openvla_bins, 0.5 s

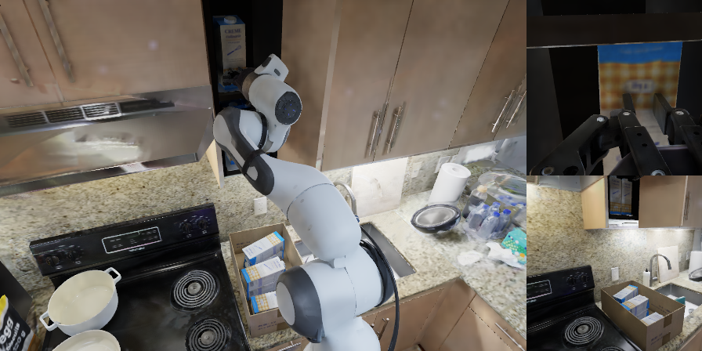R -84 -319 898, -39 -51 76, -92 21 -33, 26. Camera 1198, -1 -82 -57

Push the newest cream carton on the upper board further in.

123 123 136 128 127 128 76
